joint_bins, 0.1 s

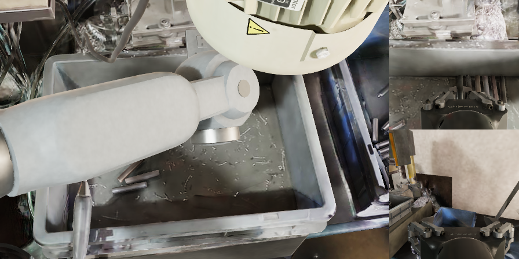R joints -131 51 121 121 65 -34 -55, 304 -452 290, 88 38 -28, 39 -92 0, 102. L joints 134 50 -78 -102 -153 10 -50, 584 184 20, 50 4 -87, 8 -100 0, 14. Camera 159 194 730, 46 -1 -89, -2 -100 0

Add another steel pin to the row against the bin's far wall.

128 128 128 128 128 128 128 255 127 128 127 125 124 120 122 137
